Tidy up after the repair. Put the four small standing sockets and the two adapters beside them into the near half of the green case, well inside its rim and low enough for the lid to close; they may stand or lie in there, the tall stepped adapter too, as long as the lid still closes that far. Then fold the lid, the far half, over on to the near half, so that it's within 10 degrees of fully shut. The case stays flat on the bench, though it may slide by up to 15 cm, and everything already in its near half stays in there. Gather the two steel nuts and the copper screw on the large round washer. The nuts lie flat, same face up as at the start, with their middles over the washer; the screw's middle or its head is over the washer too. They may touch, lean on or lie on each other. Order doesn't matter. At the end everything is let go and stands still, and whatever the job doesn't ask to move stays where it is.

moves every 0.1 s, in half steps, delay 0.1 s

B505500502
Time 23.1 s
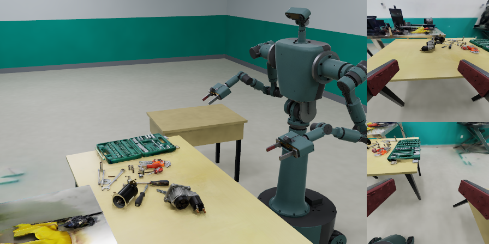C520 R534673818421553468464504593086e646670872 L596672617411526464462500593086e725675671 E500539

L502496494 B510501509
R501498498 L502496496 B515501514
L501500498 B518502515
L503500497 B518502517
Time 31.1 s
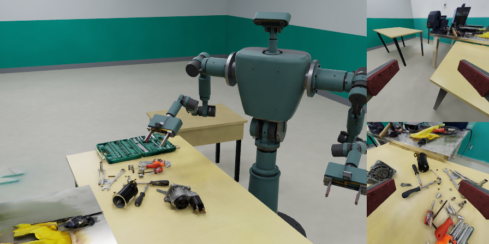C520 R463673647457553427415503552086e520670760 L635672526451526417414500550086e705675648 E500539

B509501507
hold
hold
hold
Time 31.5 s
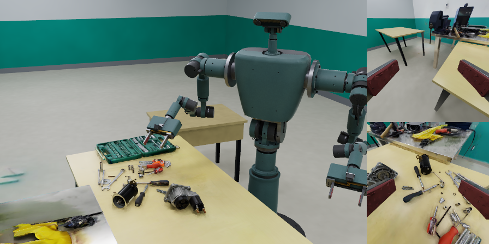C520 R463673644458553426414503551086e519670756 L636672525452526416413500549086e704675647 E500539

hold
hold
R497508495496522489460
R492518493493544476460
R492522491491554468460e567526403
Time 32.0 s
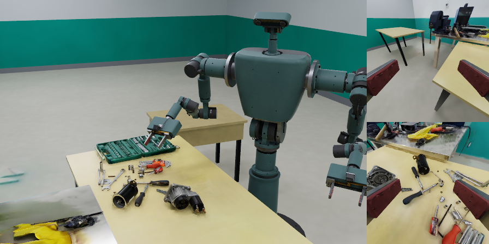C520 R462675643451555432424512564053e525672748 L636672525452526416413500549086e704675647 E500539

R492522491490560466468e565518390
R490522490491560468481
R491524489490560466493
R494524490490562466500
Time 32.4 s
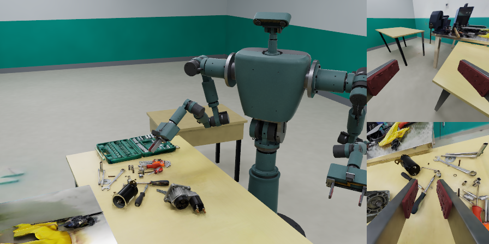C520 R460681641440565454467532589023e539675723 L636672525452526416413500549086e704675647 E500539

R493524488490562466500
R493522488490560466500
R493522488490560466500
R493524488490560466500
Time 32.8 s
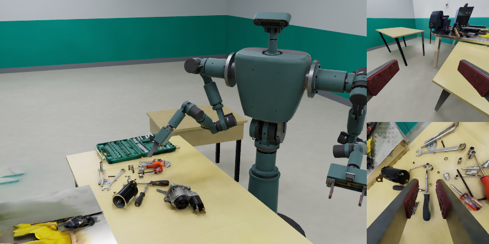C520 R459687639442579477521541589022e542671699 L637672525452526416413500549086e704675647 E500539

R493522488489560467500
R491522489490560466500
R493522488490558466500
R493522488491558468500
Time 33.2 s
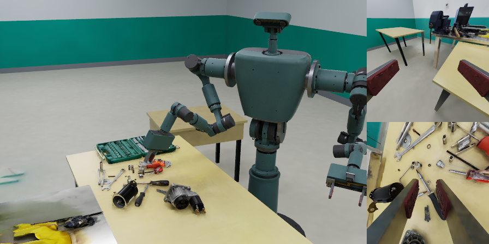C520 R457692638458591495568535565022e536666679 L637672525452526416413500549086e704675647 E500539

R493522488490560466500
R493524488490560466500
R493522488490560466500
R493522488490560466500
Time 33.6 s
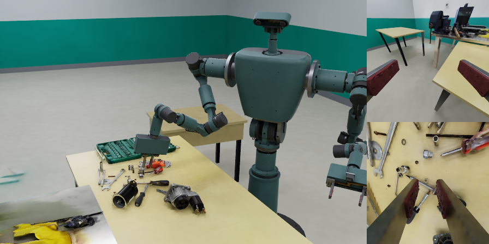C520 R456698635482598502596517523022e526660666 L636672525452526416413500549086e704675647 E500539

R491522489490560466500
R489528485493536479500
R487534485498514492500
R493528492e481514515
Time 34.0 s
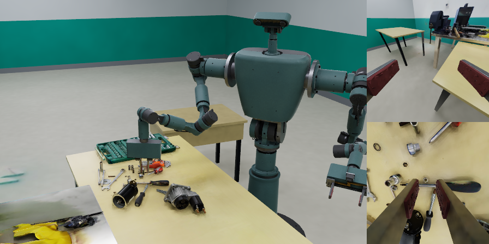C520 R455704632500600500600500493022e517657661 L636672525452526416413500549086e704675647 E500539

R497520499e487518521
R498512501
hold
hold
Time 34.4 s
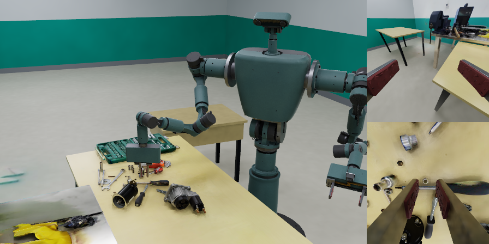C520 R454707632500600500600500493022e516659663 L636672525452526416413500549086e704675647 E500539

hold
R502502499
R499504498
R499506498
R499506498
R499506498e492510511
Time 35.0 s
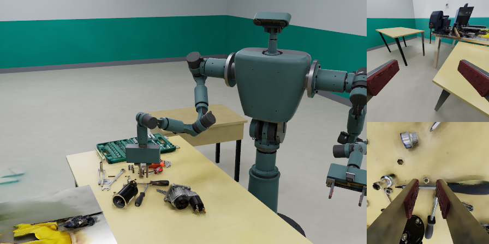C520 R454707631500600500600500493022e515659663 L636672525452526416413500549086e704675647 E500539

R499506498e491510512
R498508501
R498508501
R499506498
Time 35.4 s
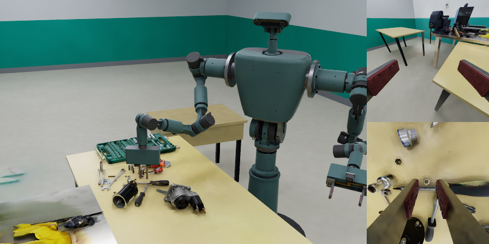C520 R454709631500600500600500493022e514660665 L636672525452526416413500549086e704675647 E500539

R499506498
R499506498
R499506498
R499506498e491508512
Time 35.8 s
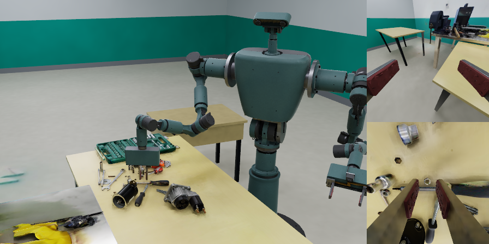C520 R453710631500600500600500493022e514660665 L636672525452526416413500549086e704675647 E500539

R500506500e491510512
R498506501
R500506500
R500506500
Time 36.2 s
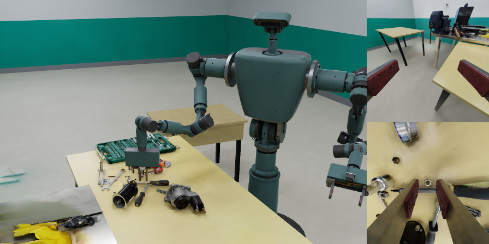C520 R453711631500600500600500493022e513661666 L637672525452526416413500549086e704675647 E500539

R500506500
R500506500
R500508500
R502506499
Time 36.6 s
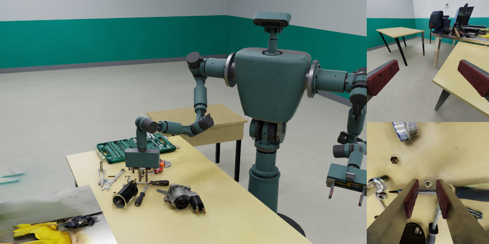C520 R453713631500600500600500493022e513662667 L637672525452526416413500549086e704675647 E500539

R500506500
R500506500e492508511
R500506500e492508511
R500506500
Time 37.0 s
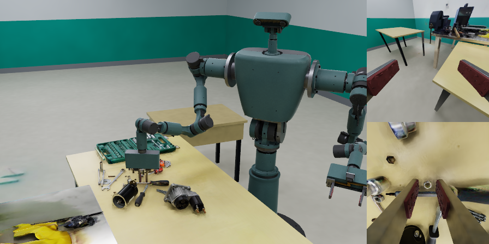C520 R453714631500600500600500493022e512663668 L637672525452526416413500549086e704675647 E500539

R500506500
R500504500
R500504500
R500506500
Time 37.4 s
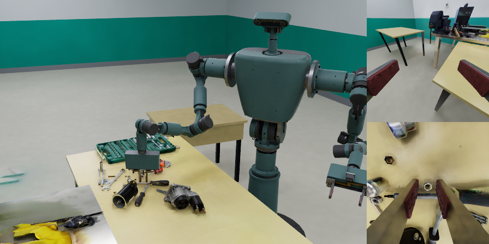C520 R453715631500600500600500493022e512663669 L637672525452526416413500549086e704675647 E500539

R500504500
R500504500
R500506500
R502504499
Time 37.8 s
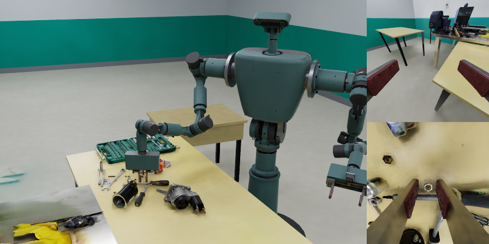C520 R453716631500600500600500493022e512663669 L637672525452526416413500549086e704675647 E500539

R502504499
R500506500
R500500500
R500500500
R500500500
R500498500
hold
R500500500500500500478
R500500500500500500478
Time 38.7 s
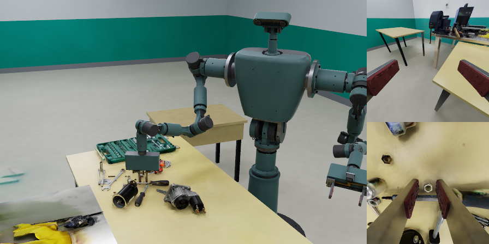C520 R453716630500600500600500493010e512663669 L636672525452526416413500549086e704675647 E500539

R500500500500500500491
R500500500500500500491
R502500499500500500491
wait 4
R500482500
R498464501
R482454501500470500491
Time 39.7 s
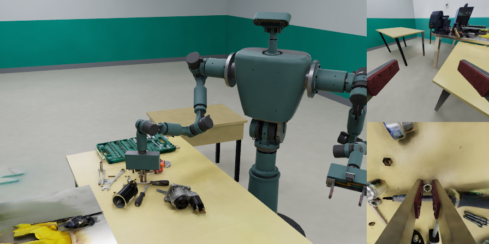C520 R453713631500600500600500492010e510663669 L636672525452526416413500549086e704675647 E500539

R463448500500438500491
R445466504500432500491
R433486503500432500491
R429496503500430500491
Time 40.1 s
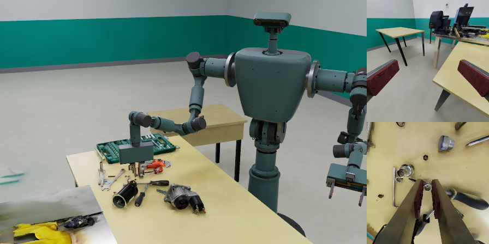C520 R443706632501600500590499543010e499661669 L637672525452526416413500549086e704675647 E500539

R429498503500430500491
R427498504500430500491e419486527
R427498504500430500491e420480529
R428500506501430502491
